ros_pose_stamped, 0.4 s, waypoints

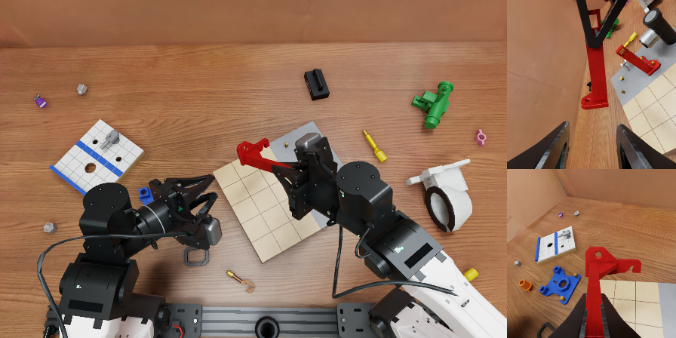R 258 -14 275, 61 69 -40, 63 -72 -29, 10. L 218 110 287, 60 -73 -34, -59 -11 -80, 36. Camera 25 33 888, 36 0 -93, 0 -100 0
right_pose: {position: {x: 0.2582, y: -0.0141, z: 0.2751}, orientation: {x: -0.809, y: -0.218, z: -0.455, w: 0.301}}
right_gripper: {position: 0.0100}
left_pose: {position: {x: 0.2181, y: 0.1101, z: 0.2871}, orientation: {x: -0.475, y: 0.666, z: -0.573, w: 0.040}}
left_gripper: {position: 0.0362}

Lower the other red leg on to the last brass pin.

right_pose: {position: {x: 0.3424, y: -0.0479, z: 0.2469}, orientation: {x: -0.870, y: -0.361, z: -0.288, w: 0.173}}
right_gripper: {position: 0.0000}
left_pose: {position: {x: 0.2574, y: 0.2332, z: 0.2734}, orientation: {x: -0.613, y: 0.613, z: -0.463, w: 0.181}}
left_gripper: {position: 0.0372}
